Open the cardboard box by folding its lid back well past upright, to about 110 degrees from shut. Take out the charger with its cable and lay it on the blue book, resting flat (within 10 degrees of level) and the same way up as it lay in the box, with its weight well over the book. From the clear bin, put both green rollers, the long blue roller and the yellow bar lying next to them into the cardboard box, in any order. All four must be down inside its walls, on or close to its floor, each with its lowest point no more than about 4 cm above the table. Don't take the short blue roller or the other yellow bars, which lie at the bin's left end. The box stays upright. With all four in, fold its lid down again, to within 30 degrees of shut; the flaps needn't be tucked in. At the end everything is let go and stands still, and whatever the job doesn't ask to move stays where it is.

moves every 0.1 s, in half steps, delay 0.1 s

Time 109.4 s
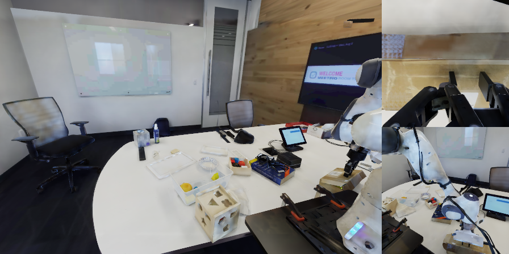C520 R742644441499600499413499451035e682494387

R511454498
R515416492500498500540
R514388482500498500540
R507382472496498501540
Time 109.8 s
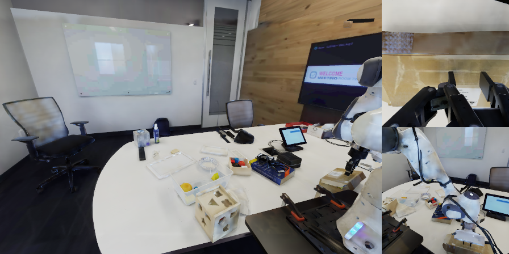C520 R744639442501600501413501451041e682492386

R500386465494498503540
R496406463494498503533
R495424464493496501523
R493442466492496500514
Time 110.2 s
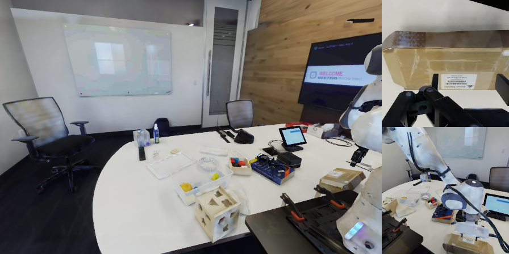C520 R746624441500600503412502452078e679482381

R495454467492496500505
R496464471490496501500
R497468473490496501500
R498474477492496500500
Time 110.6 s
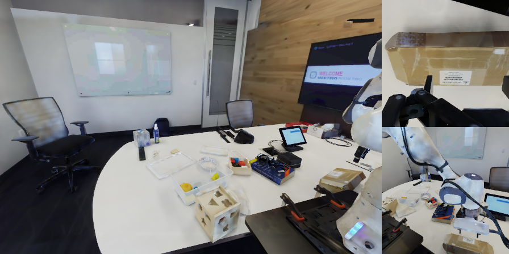C520 R746617440500600503413501451088e677478377

R500476479492498500500
R498484477492498500500
R498488480492498500500
R498492480492496500500
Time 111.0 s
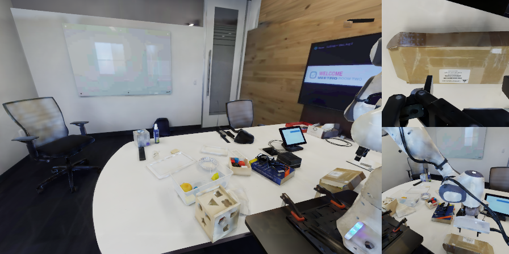C520 R746614439499600503413501451088e676476376

R498494480492496500500
R499494482492496500500
R499494482492498500500
R499494482492498500500
R499494482492498500500
R499494482492498500500
R499494482492498500500
R499494487493498498500
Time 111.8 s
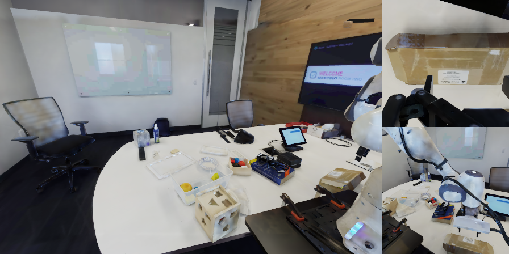C520 R746614438499600502413500451088e676476376

R499496493
R496498498
hold
hold
